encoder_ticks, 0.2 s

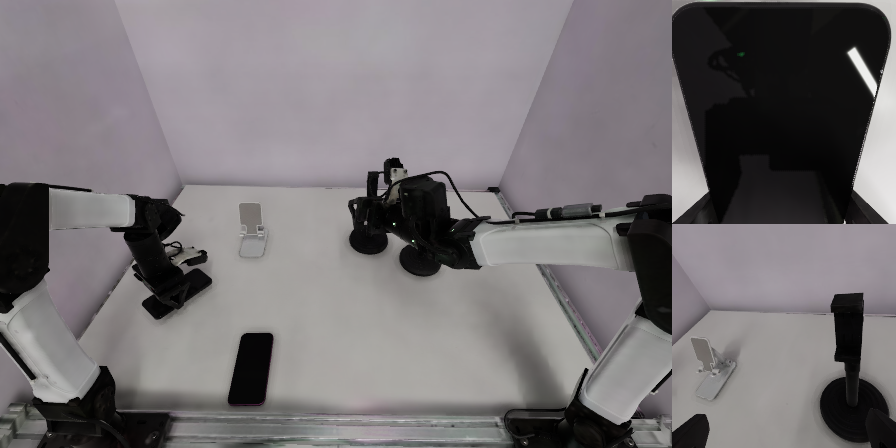R joints 46 97 61 18 18 21, 390 -66 228, 85 44 -29, 37 -89 -26, 94. L joints -1 99 60 -53 0 36, 278 395 41, -5 0 -100, -61 -79 3, 72. Camera -175 8 661, 75 0 -66, 1 -100 1
2575,3154,2746,2255,2257,2289,94,2037,3175,2726,1440,2052,2457,72

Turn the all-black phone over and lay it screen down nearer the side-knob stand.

2549,3123,2713,2257,2129,2324,94,2022,3126,2777,1364,2151,2439,58
